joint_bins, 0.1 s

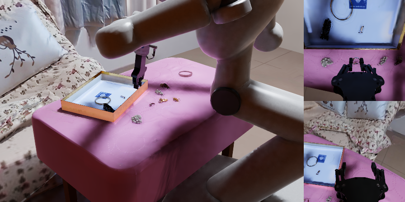R joints -7 21 -2 -126 28 61 -10, 466 -228 220, 81 11 -57, 15 -99 2, 69. L joints -66 17 93 -92 -147 11 79, 370 8 89, 13 0 -99, 4 -100 0, 21. Camera -234 1141 704, 38 -79 -47, -90 -43 0

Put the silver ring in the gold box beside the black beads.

128 128 128 128 128 128 128 255 126 132 127 141 127 150 119 50
